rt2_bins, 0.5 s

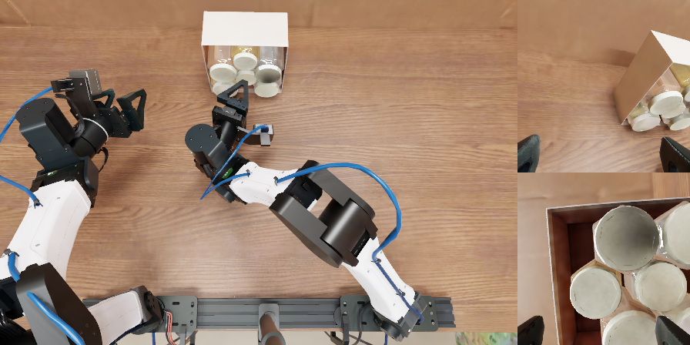R 459 60 138, 94 -34 -4, -2 7 -100, 70. L 418 290 200, 89 -31 -34, -20 -92 33, 77. Camera 63 35 791, 31 -2 -95, 0 -100 2

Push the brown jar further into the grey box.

0 120 128 129 129 128 128 62 128 128 128 128 128 128 46
